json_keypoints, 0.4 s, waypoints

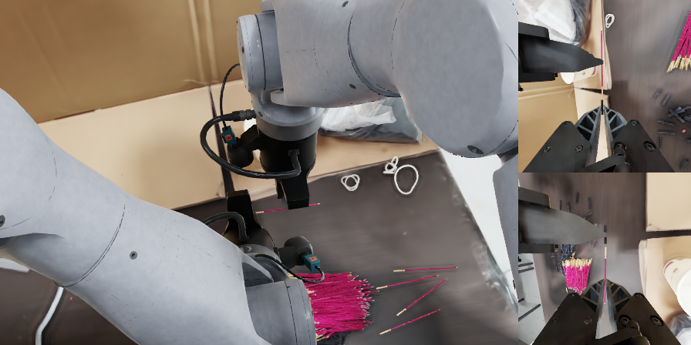R 384 -78 98, -29 0 -96, 96 0 -29, 1. L 374 -6 96, 71 0 -71, -71 0 -71, 4. Camera 100 7 845, 41 -6 -91, -16 -99 0
{"right": {"points": [419.3, -78.4, 212.9, 374.5, -78.2, 101.1, 394.2, -78.2, 95.1]}, "left": {"points": [289.1, -5.5, 180.5, 365.7, -5.9, 87.3, 382.5, -5.8, 104.1]}}

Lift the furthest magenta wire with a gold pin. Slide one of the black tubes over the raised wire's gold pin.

{"right": {"points": [419.3, -78.5, 213.0, 374.8, -78.3, 101.1, 394.0, -78.3, 95.2]}, "left": {"points": [289.1, -10.1, 180.5, 366.5, -10.6, 88.2, 380.7, -10.6, 102.3]}}
